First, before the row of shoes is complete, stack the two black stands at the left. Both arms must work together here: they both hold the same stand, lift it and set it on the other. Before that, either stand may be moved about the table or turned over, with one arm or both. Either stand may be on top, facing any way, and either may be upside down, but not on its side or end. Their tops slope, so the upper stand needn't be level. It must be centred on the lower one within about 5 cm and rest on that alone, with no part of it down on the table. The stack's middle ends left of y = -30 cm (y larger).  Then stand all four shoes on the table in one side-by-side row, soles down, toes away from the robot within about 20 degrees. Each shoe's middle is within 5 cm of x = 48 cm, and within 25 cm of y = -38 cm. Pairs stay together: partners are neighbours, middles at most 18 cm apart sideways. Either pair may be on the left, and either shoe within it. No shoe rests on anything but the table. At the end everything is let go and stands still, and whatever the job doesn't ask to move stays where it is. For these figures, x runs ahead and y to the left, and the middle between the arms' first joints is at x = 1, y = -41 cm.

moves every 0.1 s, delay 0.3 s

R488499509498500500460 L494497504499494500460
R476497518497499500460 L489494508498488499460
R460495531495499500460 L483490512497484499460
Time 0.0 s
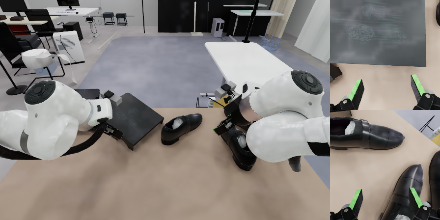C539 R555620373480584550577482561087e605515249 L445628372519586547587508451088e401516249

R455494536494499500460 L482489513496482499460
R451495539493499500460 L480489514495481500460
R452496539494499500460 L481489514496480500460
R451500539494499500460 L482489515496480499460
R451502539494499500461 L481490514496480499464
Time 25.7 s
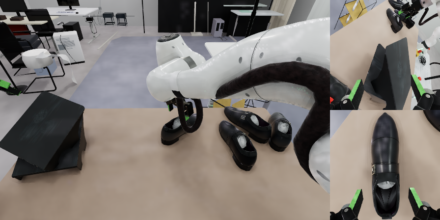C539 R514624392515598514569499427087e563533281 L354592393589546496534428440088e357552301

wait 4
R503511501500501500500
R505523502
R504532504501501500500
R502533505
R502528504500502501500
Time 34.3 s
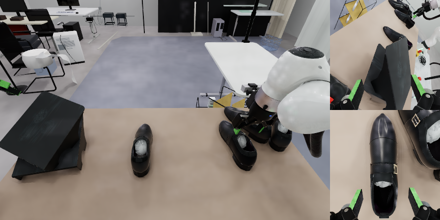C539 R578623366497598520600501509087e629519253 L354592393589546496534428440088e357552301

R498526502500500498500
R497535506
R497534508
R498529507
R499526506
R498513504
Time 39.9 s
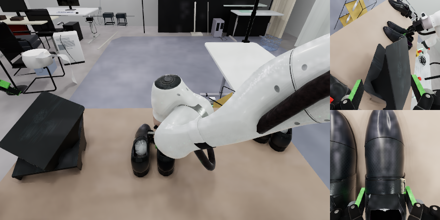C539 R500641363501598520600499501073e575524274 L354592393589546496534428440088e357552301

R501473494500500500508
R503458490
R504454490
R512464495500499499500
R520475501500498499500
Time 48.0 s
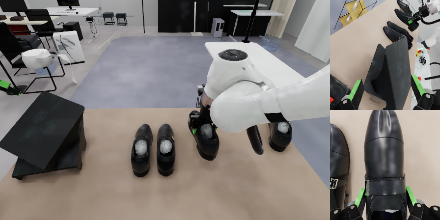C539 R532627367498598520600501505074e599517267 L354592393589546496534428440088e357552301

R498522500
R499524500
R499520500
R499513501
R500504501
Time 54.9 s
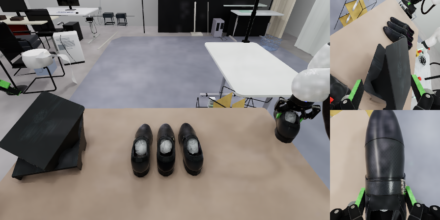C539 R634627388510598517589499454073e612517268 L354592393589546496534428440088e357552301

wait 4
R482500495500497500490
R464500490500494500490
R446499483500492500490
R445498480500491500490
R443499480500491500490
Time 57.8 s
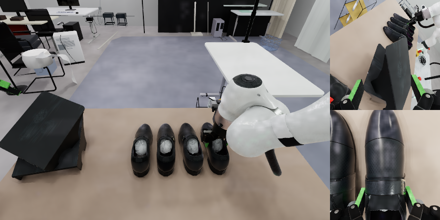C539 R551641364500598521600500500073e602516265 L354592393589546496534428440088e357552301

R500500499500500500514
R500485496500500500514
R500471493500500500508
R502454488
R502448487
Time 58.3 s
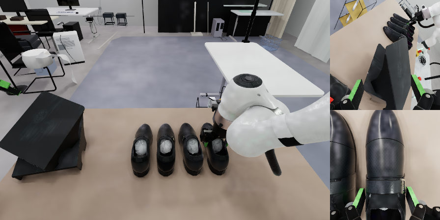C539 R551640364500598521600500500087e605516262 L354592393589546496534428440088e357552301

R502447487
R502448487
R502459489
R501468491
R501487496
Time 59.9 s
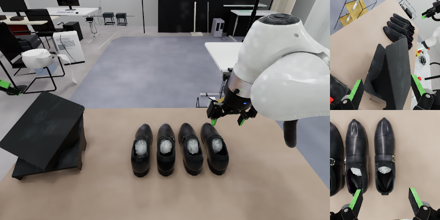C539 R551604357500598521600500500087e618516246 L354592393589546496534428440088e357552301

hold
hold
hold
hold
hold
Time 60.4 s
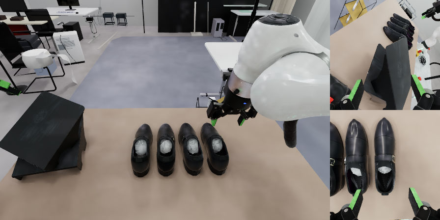C539 R551604357500598521600500500087e618516246 L354592393589546496534428440088e357552301

done
